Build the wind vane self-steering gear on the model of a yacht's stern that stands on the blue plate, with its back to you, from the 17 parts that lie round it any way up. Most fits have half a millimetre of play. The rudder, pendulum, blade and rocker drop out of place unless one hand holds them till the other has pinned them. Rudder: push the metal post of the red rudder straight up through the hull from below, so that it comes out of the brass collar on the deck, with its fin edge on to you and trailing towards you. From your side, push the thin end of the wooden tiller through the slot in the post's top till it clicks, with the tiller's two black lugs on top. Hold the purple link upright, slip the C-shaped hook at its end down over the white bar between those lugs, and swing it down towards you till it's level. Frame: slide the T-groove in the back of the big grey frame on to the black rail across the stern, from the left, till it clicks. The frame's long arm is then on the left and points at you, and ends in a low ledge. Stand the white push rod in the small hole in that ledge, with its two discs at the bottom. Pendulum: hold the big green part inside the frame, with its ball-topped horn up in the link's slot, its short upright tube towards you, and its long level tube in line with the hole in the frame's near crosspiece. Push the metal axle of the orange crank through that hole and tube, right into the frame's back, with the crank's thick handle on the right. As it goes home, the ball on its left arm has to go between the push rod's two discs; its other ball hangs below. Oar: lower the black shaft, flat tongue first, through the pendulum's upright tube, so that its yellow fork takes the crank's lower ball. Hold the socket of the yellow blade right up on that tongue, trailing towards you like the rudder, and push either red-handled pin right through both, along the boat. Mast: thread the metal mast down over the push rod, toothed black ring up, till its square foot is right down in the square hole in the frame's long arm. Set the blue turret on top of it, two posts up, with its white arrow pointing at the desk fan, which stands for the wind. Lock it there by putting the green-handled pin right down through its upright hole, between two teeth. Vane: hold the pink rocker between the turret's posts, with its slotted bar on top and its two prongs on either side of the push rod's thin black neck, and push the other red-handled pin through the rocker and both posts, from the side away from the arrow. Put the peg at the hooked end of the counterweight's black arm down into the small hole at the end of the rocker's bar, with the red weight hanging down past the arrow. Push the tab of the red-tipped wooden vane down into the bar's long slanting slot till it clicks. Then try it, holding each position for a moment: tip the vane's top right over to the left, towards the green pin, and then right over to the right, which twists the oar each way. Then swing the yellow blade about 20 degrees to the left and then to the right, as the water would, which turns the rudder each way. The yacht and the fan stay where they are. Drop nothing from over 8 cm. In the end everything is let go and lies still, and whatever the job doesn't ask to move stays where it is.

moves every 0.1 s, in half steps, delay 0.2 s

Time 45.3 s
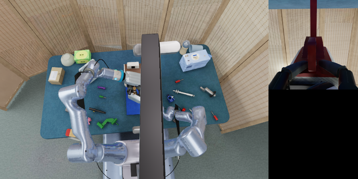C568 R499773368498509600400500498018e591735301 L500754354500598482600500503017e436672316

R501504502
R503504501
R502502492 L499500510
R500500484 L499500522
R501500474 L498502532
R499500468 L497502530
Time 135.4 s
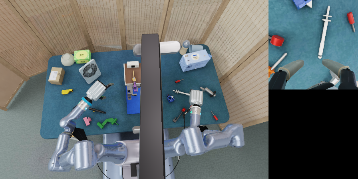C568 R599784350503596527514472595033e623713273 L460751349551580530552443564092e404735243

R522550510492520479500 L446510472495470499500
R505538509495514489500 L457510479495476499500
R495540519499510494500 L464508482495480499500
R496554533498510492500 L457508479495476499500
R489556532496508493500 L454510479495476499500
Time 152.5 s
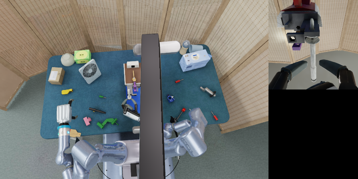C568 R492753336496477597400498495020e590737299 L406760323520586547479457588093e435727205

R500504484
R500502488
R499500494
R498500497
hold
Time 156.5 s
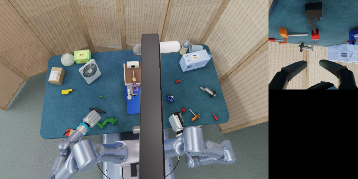C568 R579791319563548561431500572021e615727255 L431801311487599505563505577040e406720218

R568534489488512503500
R562530490489510502500
R542518496494506501500
R532516499496504500500
R532516502
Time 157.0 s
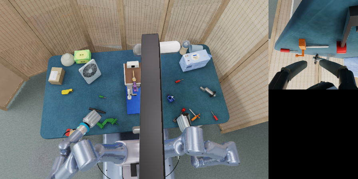C568 R596799316567558546440505580021e617723253 L431801311487599505563505577040e406721218

R533516501497504499500
R527512502
R520510502497502499500
R517508501
R515506502
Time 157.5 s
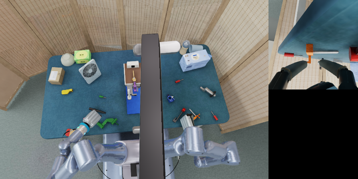C568 R602803315568560543442507581021e618723253 L431801311487599505563505577040e406721218

R518506503498502501500
R515506502
R515506502e500498493
R511504503
R505500501
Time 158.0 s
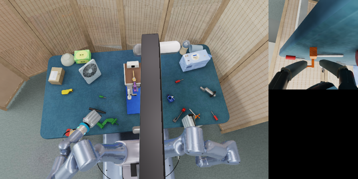C568 R605805315567562541443507582021e618722254 L431801311487599505563505577040e406721218

hold
hold
L512510488500500500507
L523520479500500500507
L524522478
L516520488
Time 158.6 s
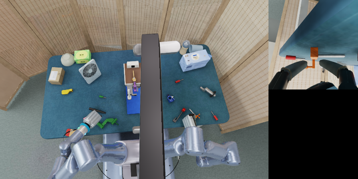C568 R606805315567561541443508582021e618722253 L432802311486599505563505577040e407721218

L509520492
L508518493
L506510494
L502508496
L499512498
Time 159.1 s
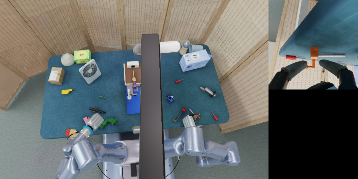C568 R606805315567561541443508582021e618722253 L435807308487599505563505577040e412725216

L500514500
L499512503
L499510503
L499504503502500499460
L501500502502500499460
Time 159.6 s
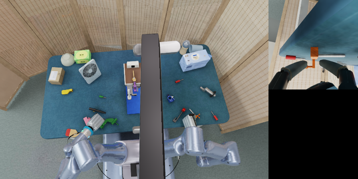C568 R606805315567561541443508582021e618722253 L435810308486599504563505577040e413726216

L503498501500500500484
L499498498500498500483
L499500498500500500483
hold
hold
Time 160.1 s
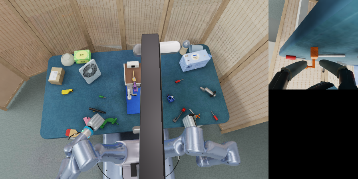C568 R606805315567561541443508582021e618722253 L435811308487599505563505578023e414727217

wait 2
L500472500
L500444500
L526442501500496500490
L554452500499490498490
L572474503499488491490
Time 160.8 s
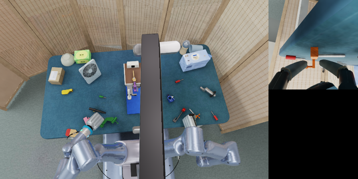C568 R606805315567561541443508582021e618722253 L436804308488599505562504578023e411723215

L568492503498486489490
L570500507499484487490
L544498506499490491490
L544498506499488487490
L558500507497484480490
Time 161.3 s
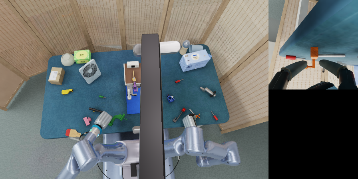C568 R606805315567561541443508582021e618722253 L453799309495600503554500584023e412723215

L562498507498486478490
L556496508497484476490
L564498508496480470490
L566498509497480464490
L560498510496482463490
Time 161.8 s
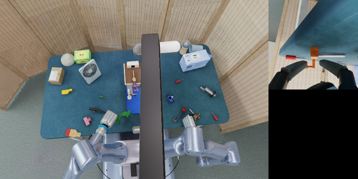C568 R606805315567561541443508582021e618722253 L466799311512599501542494591023e420729214

L551496511496484463490
L549494512496484463490
L545496512496484463490
L542496512496486463490
L538494512493488462490
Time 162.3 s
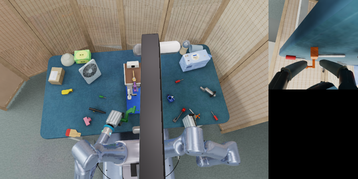C568 R606805315567561541443508582021e618722253 L479799313540592501527487596023e436734211

L533494513493488462490
L532496514496490463490
L532494514496490463490
L527494514494490464490
L527494514493490462490e481518523
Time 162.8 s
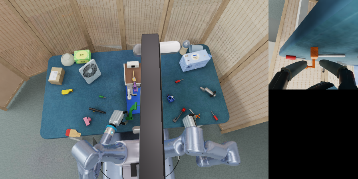C568 R606805315567561541443508582021e618722253 L489798315570572502511486599023e444738214

L527494514493492462490
L531492512493494458490
L527492514494494459490
L527490517492494460490
L527490517492494460490
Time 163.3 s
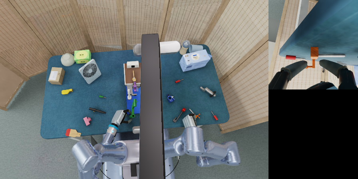C568 R606805315567561541443508582021e618722253 L496798318589546505499491600023e440743221

L527492517493494462490
L519494512494496475490
L509494515498500489490
L501496518
L500496519501500497490
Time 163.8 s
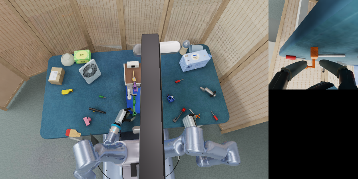C568 R606805315567561541443508582021e618722253 L501797322598521507494498600023e433747231

L500498516
L502498515500500496490
L502498515
L502496515
L502496511
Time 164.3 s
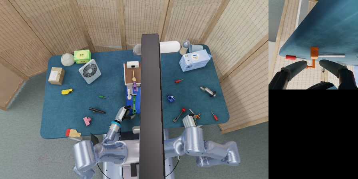C568 R606805315567561541443508582021e618722253 L501797325598519506494498600023e431748236

L500498504
hold
hold
hold
L501494513
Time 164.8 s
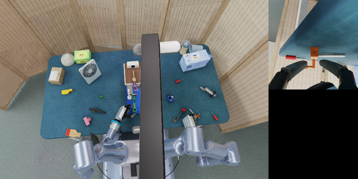C568 R606805315567561541443508582021e618722253 L501797327598519506494498600023e430749238

L501490525
L501492521
L505486511
L506478510502498499490
L503470510e490496499
L502468503e485494495
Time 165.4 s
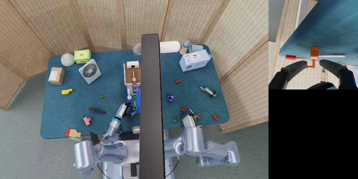C568 R606805315567561541443508582021e618722253 L502794331598519506494498600023e429749240

L503480498
L501496497
L499504498
hold
hold
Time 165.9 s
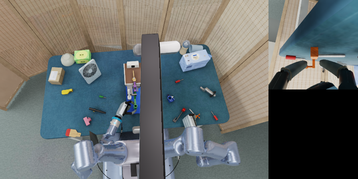C568 R606805315567561541443508582022e618722253 L503789332598518507493497600023e428748239

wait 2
L498496501502500499490
L498492504504502500490
L499490505
L499488503
L501486502
L500488500
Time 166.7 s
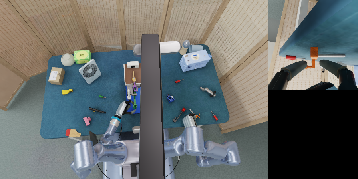C568 R606805315567561541443508582022e618722253 L502788332598518507494496600023e427748240

L500488500e487496506
L498488501e485496507
L503486501
L503488501
L502490499
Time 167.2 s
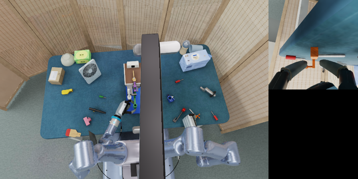C568 R606805315567561541443508582022e618722253 L502786332598518507494495600023e425747240

L501492502
L501492502
L501492502
L502492503
L502492503
L501492502
L501492502
L501492502
L501494502
L499494503
L499494503
L499494503
L499494503
L499494503
L499496503
L499496503
L499496503
L499496503
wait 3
L500496500
L500494500500498500490
L500494500
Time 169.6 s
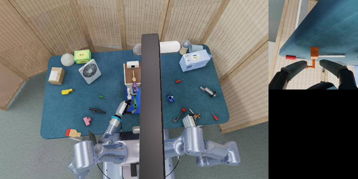C568 R606805315567561541443508582022e618722253 L503785332598519506495496600023e425747239

L503494501500498496490
L501496502501502495490
L499496503502504496490e475498532
L497498502e475498529
L497498502504500500490
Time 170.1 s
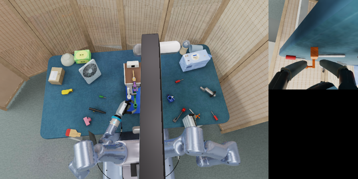C568 R606805315567561541443508582022e618722253 L503784332598517506495496600023e425747239

L497498502
L499496503504496502490
L501494502
L502492499499500498490
L503494498
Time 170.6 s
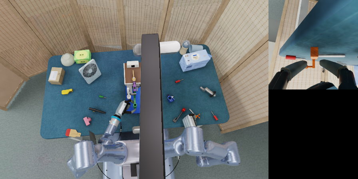C568 R606805315567561541443508582022e618722253 L502784332598518507494494600023e422747242

hold
hold
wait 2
L497498507505498501490
L495496510511496503490
L496494509508496502490
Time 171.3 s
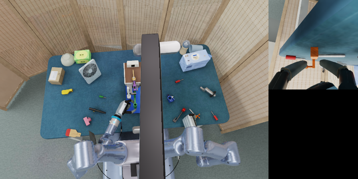C568 R606805315567561541443508582022e618722253 L503783332598517506495495600023e423747241

L500494504
L503494501
L503494501
L503496501
L503496501
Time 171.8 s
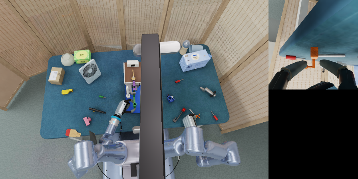C568 R606805315567561541443508582022e618722253 L502783333598519509493491599023e423747242

L503496501
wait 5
L497496502501502502490
L494494506503502505490
L492492507
L494492506
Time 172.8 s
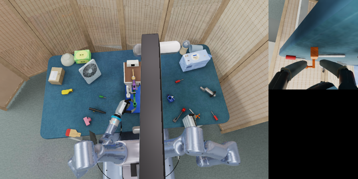C568 R606805315567561541443508582022e618722253 L502782334598519509493490599024e423747242

L497496502e487496510
L496500500e487496510
hold
L497498502
L497498502
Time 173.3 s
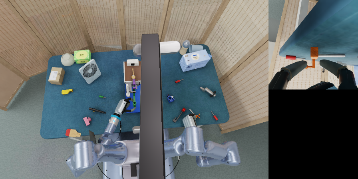C568 R606805315567561541443508582022e618722253 L502781334598520508494489599024e421747244

hold
hold
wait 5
L501502495
L502502492
L504502488
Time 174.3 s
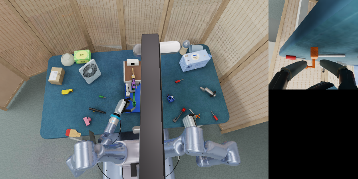C568 R606805315567561541443508582022e618722253 L501781334598520508494489599024e421746243

L506500487
L506496487e491498505
L506494487e491498508
L507498489
L506498491
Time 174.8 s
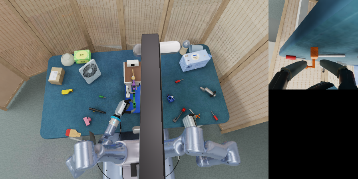C568 R606805315567561541443508582022e618722253 L501782332597521508494490599024e421746243

L506500491
L505502490
L507506489
L509508488e495500515
L509512488e494500518
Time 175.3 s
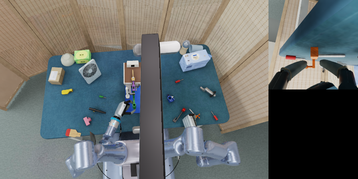C568 R606805315567561541443508582022e618722253 L501783330598520509493490599024e420746243

L507514489
L508518490
L508522490
L507520489
L507520489498504504490
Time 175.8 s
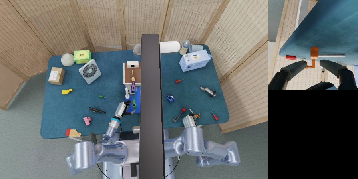C568 R606805315567561541443508582022e618722253 L501783330598519510492488599024e420746246

L507520489498504504490
L507518489498506504490
L507518489496506505490
L504518488496504505490
L505518490495504503490
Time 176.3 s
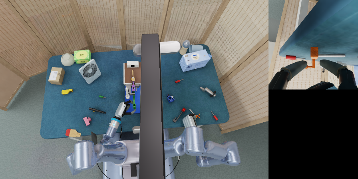C568 R606805315567561541443508582022e618722253 L502783330598518510492487599024e420747247

L502516492
L500516496
L498514497
L498510497
L499506498
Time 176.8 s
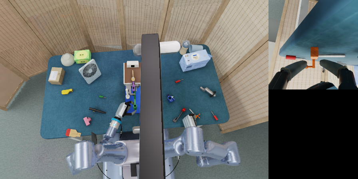C568 R606805315567561541443508582022e618722253 L503784329598519508494487599024e420746247

L497504499
hold
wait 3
L498502504504500502490
L495502508507500503490
L495500510508500502490
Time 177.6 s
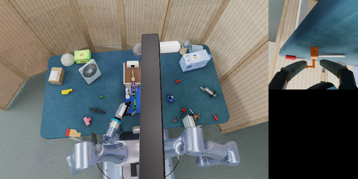C568 R606805315567561541443508582022e618722253 L502785329598520508494488599024e420746247

L496498509508500502490
L496500509507502503490
L496500509507502503490e494500525
L495500510507502503490e493500527
L494502509507502503490
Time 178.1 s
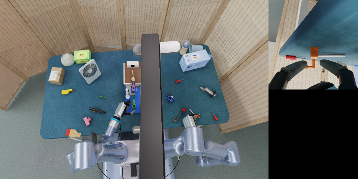C568 R606805315567561541443508582022e618722253 L501786331597522508495484599024e420747249

L494502509507500503490
L494502509507500503490
L499498505
L501496502
L503496501
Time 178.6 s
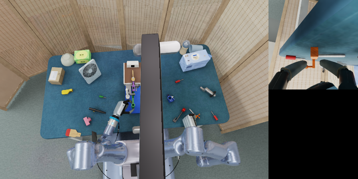C568 R606805315567561541443508582022e618722253 L499787333597524509496479598024e419747253

L503496501
L503496501
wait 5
L501496502
L501492502
L500492500
L497494499
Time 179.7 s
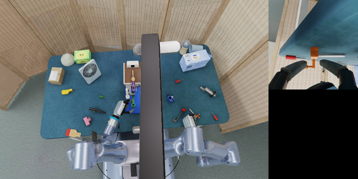C568 R606805315567561541443508582022e618722253 L499786333597524509496477597024e419747254

L497496499
L497496499e489494509
L496500500e490496511
hold
hold
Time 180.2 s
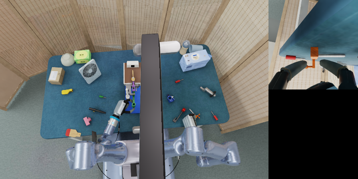C568 R606805315567561541443508582022e618722253 L500784333597524509497477597024e418746254

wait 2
L497498499
L497492499
L498490501
L497492499
L497492499
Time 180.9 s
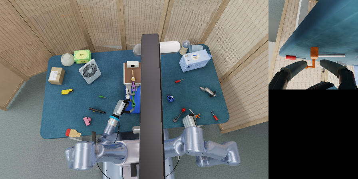C568 R606805315567561541443508582022e618722253 L500783333597524509496477597024e417746254

L499494498
L500498500e494496509
Le495498510
hold
hold
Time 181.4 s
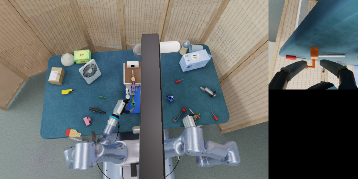C568 R606805315567561541443508582023e618722253 L499781333597524509496478597024e415745254

hold
R504512502499502498500
R508520505
R508522505
R503512505
R504508507
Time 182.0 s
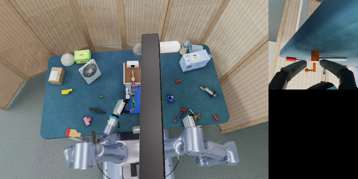C568 R607808316568561540444509582023e617724253 L499781333597524509496478597024e415745255

R507508508
R510508508
R506506506
R506506506
R506508506
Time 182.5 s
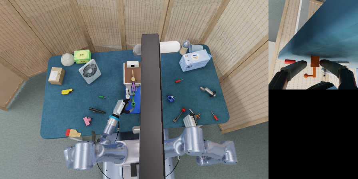C568 R609810317568561540444509582023e616725254 L499781333597524509496478597024e415745255

R505504504502500499475
R501502502500500500475
R498502501500500500493
R498500501500500500493
R499500503500500500493
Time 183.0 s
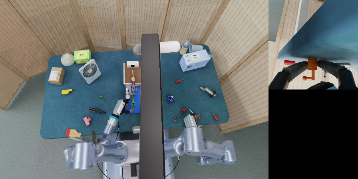C568 R610811317568561540444509582013e616725254 L499781333597524509496478597024e415745255

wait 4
R486476499497502507493
R472452500497502514493
R454440502494502525493
R443444499488502531493
R439452500489502535493
R446460500489502535493e518452503
